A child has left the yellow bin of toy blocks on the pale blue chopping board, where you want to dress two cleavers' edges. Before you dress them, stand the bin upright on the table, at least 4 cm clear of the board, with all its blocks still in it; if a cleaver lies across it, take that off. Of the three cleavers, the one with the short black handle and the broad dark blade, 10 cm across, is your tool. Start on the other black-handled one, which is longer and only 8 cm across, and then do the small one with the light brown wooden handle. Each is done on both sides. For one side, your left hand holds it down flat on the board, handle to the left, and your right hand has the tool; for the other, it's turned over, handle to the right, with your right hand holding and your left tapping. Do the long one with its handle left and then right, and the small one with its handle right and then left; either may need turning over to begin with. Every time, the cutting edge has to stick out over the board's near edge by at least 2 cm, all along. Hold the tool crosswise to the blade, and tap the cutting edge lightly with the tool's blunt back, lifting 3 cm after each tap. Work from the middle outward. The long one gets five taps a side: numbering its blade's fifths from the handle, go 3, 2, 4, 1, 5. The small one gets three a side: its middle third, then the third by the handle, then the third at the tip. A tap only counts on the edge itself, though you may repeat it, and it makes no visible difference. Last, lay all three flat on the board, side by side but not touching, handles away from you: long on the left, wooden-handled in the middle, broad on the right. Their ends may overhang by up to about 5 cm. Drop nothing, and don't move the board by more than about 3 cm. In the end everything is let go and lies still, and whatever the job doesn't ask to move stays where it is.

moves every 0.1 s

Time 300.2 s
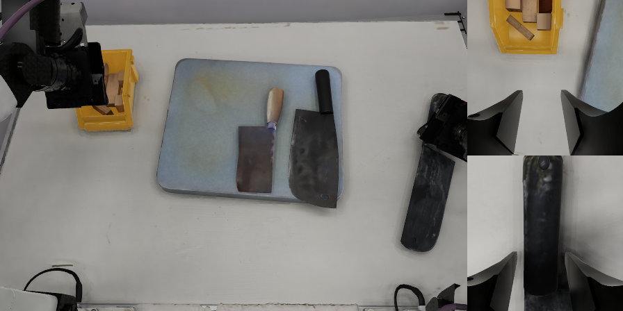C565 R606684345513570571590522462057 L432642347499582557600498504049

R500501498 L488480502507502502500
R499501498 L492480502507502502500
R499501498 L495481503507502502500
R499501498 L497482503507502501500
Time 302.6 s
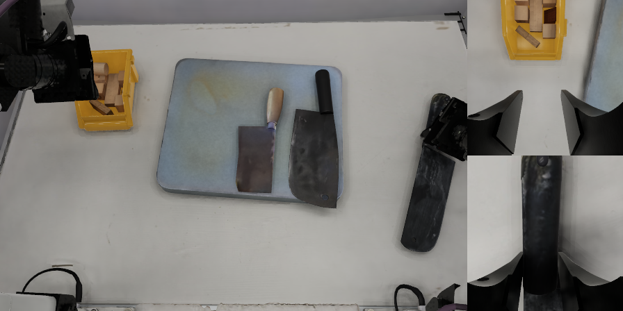C565 R606685344513570570589522461039 L430637347499578562600499503049

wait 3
R499489501
R499479501500498500490
R497462503500497500490
R496445507502496500490
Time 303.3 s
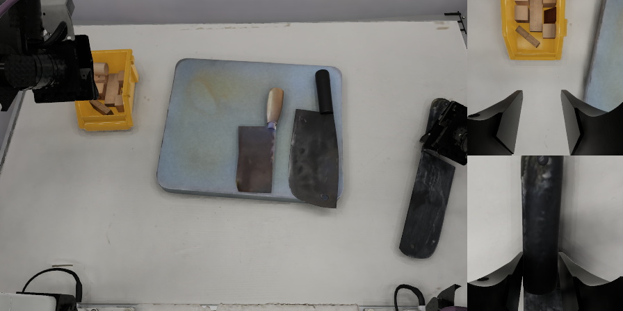C565 R604685339511576564590521461039 L430637347499578562600499503049

R493426519505495499490
R499427530511496498490
R503431540517497496490
R507439545521498495490
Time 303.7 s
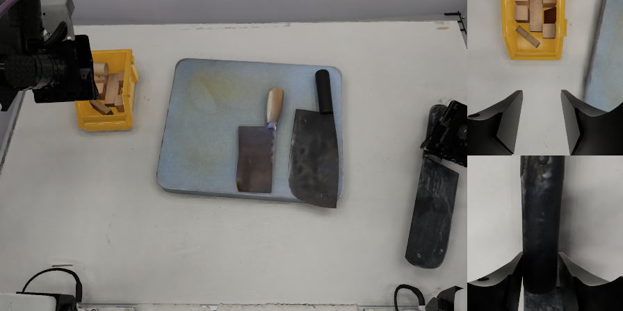C565 R601680334507583555590519461039 L430637347499578562600499503049

R503426547522497495490
R504426549522498495490
R505425552524498494490
R509430553526499494490
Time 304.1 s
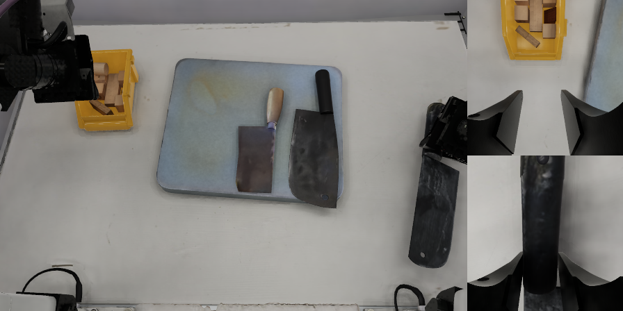C565 R599677334505585553590519462039 L430637347499578562600499503049

R511437549525500494490
R511441546524500495490
R511441547524500495490
R511443547524500495490
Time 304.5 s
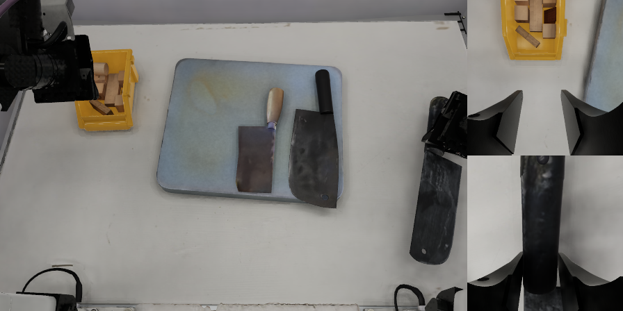C565 R600672336506582557591519463039 L430637347499578562600499503049

R499434547522498495490
R486433542517496497490
R484450531512497498490
R489472518507499500490
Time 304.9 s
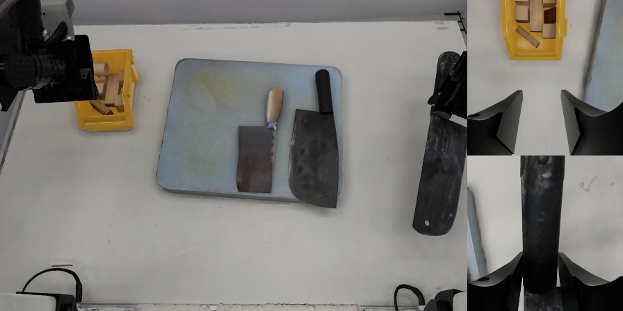C565 R596654348505571570594521471039 L430637347499578562600499503049

R499493506
R504504501499503501490
R506503503500503500490
R507500507502503499490
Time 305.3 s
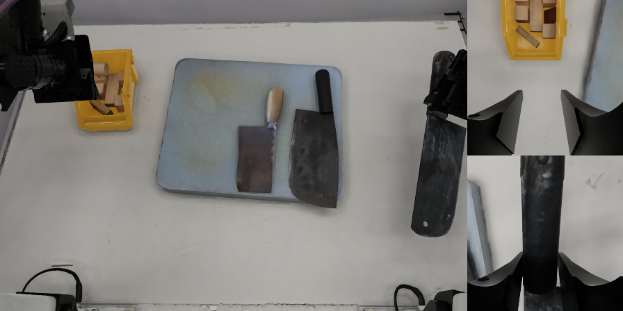C565 R595654346504573568593522471039 L430637347499578562600499503049

R507499509503503499490
R507499509503502499490
R505499509503502499490
R503499508503501499490
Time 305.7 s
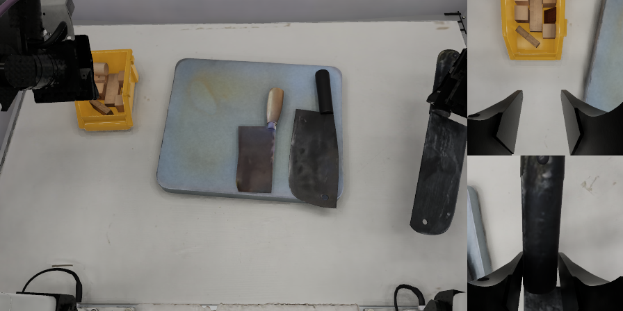C565 R596654347506572569593522469039 L430637347499578562600499503049

R501500507
R500501504
hold
hold
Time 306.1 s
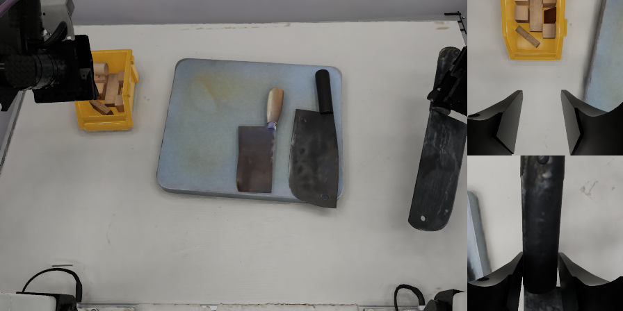C565 R597654349507571570593522469039 L430637347499578562600499503049

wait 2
R487494503500498500490
R475488506
R464483509500497501490
R454480511500496502490
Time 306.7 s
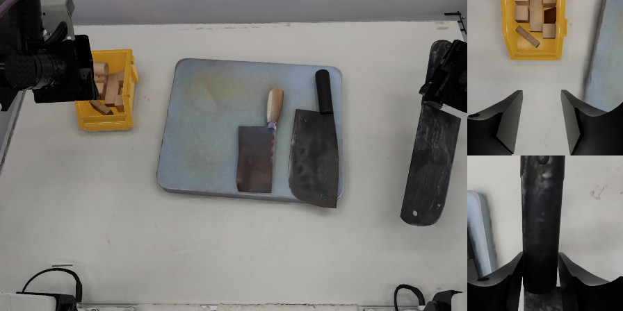C565 R590651352505569572594522472039 L430637347499578562600499503049

R456482508499497502490
R459488505498499502490
R462493502496500501490
R464496501495501501490
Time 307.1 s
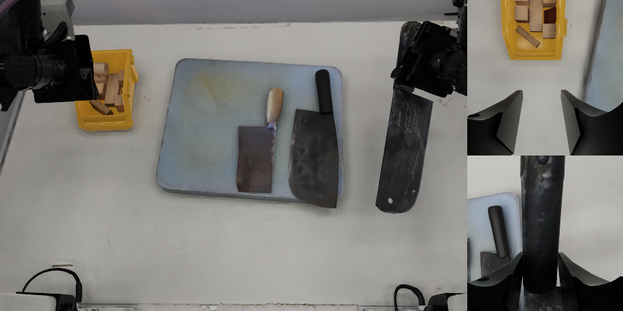C565 R577645356500567574594524478039 L430637347499578562600499503049

R462496502496500501490
R461495503
R463494503498501500490
R462494503498501500490
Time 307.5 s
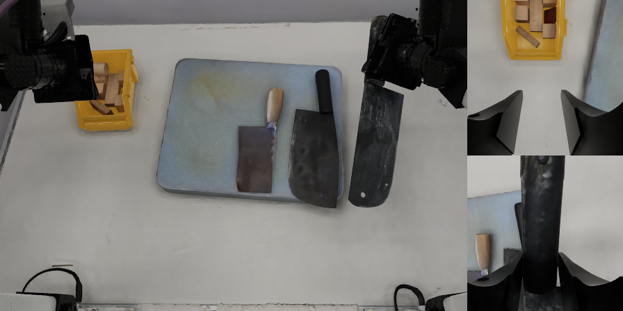C565 R561643359496568573595526481039 L430637347499578562600499503049

R462495503499500500490
R464495504
R463496504499501500490
R462496504500501500490
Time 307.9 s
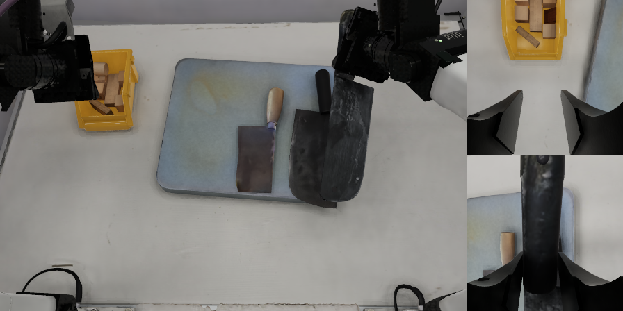C565 R549642361493567574595527485039 L430637347499578562600499503049

R464495504500501500490
R464496503500501500490
R463496505501501500490
R465496505501501499490
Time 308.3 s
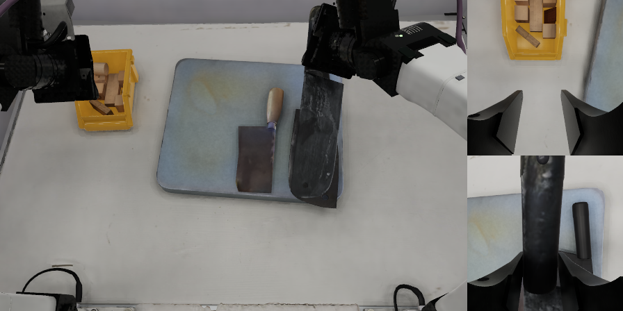C565 R533641363488566574595529489039 L430637347499578562600499503049

R464497504502501499490
R463498505502501499490
R464498504502501499490
R463497506503501500490
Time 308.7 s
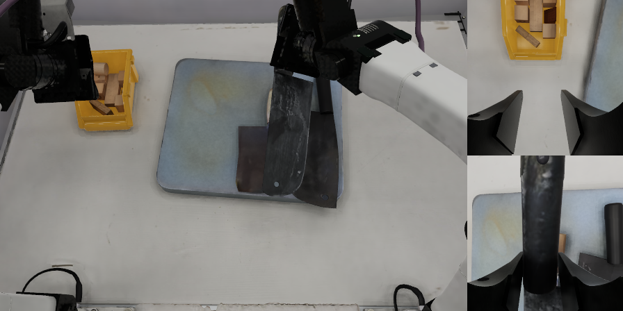C565 R519642365485565574595530493039 L430637347499578562600499503049

R463496506503501500490
R465496506503501500490
R464495507504501500490
R463496506503501500490
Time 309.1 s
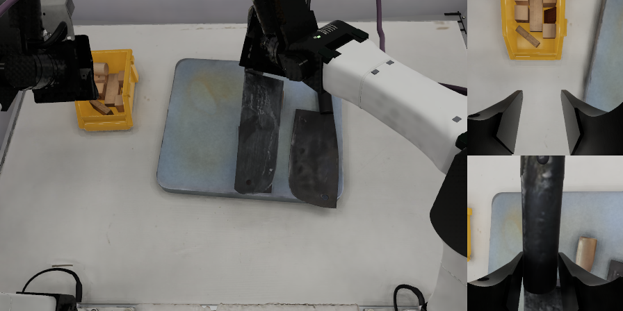C565 R505643367481564575595532497039 L430637347499578562600499503049

R464496506503502499490
R464498507502502499490
R465500507502503498490
R468502506501503497490
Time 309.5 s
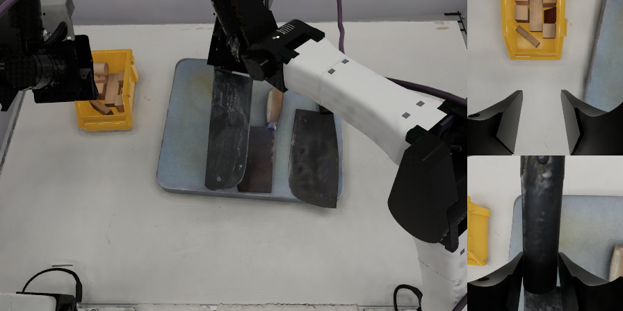C565 R490645370477562575594534501039 L430637347499578562600499503049

R470507506500503496490
R471512506499503496490
R475514505499504496490
R484524503498504495490
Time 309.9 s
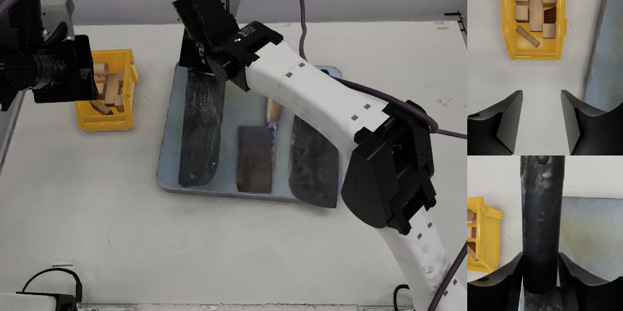C565 R477650373476562575594534502039 L430637347499578562600499503049

R494532501496505493490
R501535500496505493490
R506534501496505493490
R509530500497505493490
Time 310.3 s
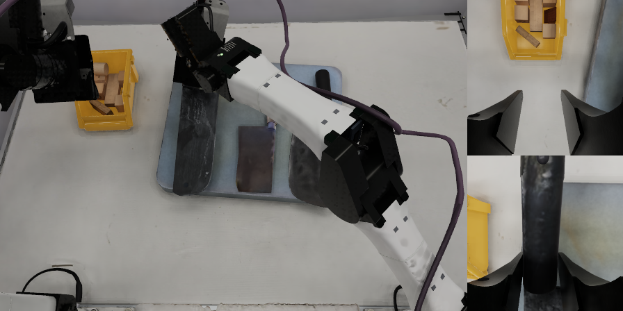C565 R474664372479567571595530500039 L430637347499578562600499503049

R509516501499505495490
R508511501499504495490
R508507502500504496490
R508503502500504496490
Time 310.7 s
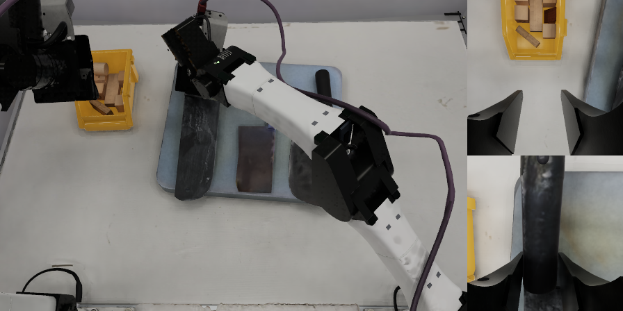C565 R474671372481570569596528499039 L430637347499578562600499503049

R509505501500504496490
R509504501500504496490
R510504501500504496490
R510506501500504496490
